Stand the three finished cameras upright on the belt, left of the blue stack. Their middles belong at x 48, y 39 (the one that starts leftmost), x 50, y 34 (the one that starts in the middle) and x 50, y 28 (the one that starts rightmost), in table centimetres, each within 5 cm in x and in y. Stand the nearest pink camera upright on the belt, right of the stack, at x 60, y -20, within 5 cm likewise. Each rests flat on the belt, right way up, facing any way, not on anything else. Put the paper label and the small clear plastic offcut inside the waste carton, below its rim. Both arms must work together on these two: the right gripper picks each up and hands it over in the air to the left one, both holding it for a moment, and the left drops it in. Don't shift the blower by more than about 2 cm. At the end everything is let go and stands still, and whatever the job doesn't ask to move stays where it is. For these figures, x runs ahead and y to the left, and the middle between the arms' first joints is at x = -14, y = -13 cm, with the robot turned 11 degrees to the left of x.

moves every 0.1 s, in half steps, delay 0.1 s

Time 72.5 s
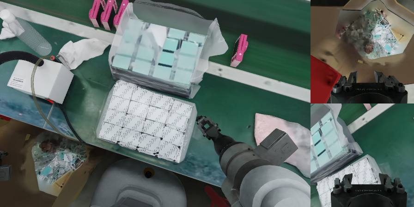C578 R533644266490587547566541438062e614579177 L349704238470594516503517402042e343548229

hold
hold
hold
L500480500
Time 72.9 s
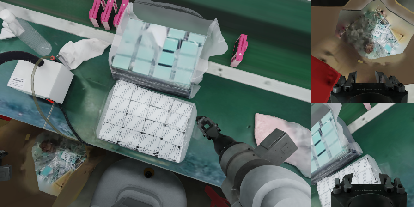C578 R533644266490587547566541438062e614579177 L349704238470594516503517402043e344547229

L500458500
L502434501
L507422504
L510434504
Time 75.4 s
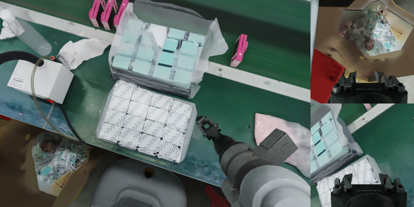C578 R533644266490587547566541438062e614579177 L349687238470594516503517402043e347529226

done
